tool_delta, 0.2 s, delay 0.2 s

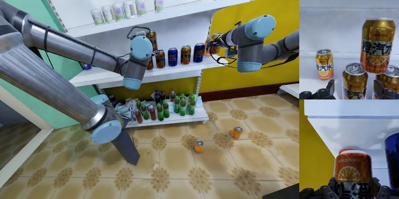R 393 190 726, 2 34 94, -100 0 3, 67. L -52 164 666, -3 32 95, 100 0 4, 74. Camera 997, -11 61 79, 99 17 0

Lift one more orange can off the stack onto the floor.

R518498505500501500459 L500500500500500500499
